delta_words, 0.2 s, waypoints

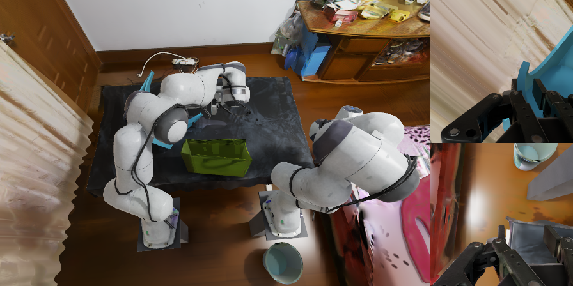R 551 1012 401, 4 95 -31, -98 -2 -19, 50. L -192 775 640, -100 -3 -6, -6 70 71, 21. Camera 1842, 0 89 46, 100 0 0

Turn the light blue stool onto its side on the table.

R left 16 up 34 away 40 tipaway 4 cw 3 tipright 2 open 1 L up 12 near 1 ccw 2 tipleft 3 close 21
